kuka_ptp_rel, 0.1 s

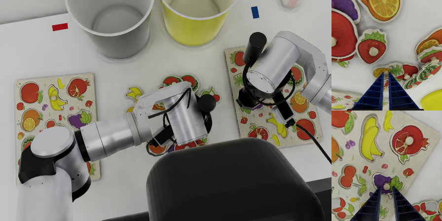R joints -34 -48 39 -98 -54 89 108, 312 -249 23, -13 -5 -99, -40 91 1, 25. L joints -58 14 -70 -85 40 75 -111, 318 -86 20, 16 -13 -98, 87 48 8, 11. Camera 104 31 1112, 21 -4 -98, -20 -98 0

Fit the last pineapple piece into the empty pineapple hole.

R: PTP_REL {A1 -0.29, A2 -0.32, A3 -0.18, A4 -0.44, A5 -0.45, A6 0.51, A7 -0.15}
R: GRIP(25.3)
L: PTP_REL {A1 -0.34, A2 0.30, A3 0.46, A4 -1.11, A5 0.35, A6 1.12, A7 -0.25}
L: GRIP(0.0)
